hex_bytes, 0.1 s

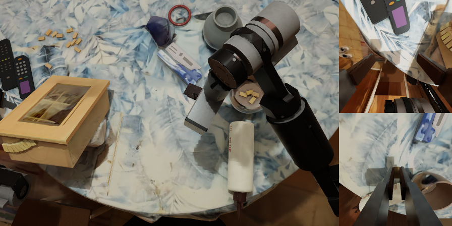R 29 642 136, -6 100 3, 50 0 87, 8. L -504 648 152, 1 100 -2, 100 -1 -6, 74. Camera 743, -9 98 19, 100 9 0

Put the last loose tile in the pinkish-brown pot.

71B9137CA8017B77FFFFF800800800800800800000
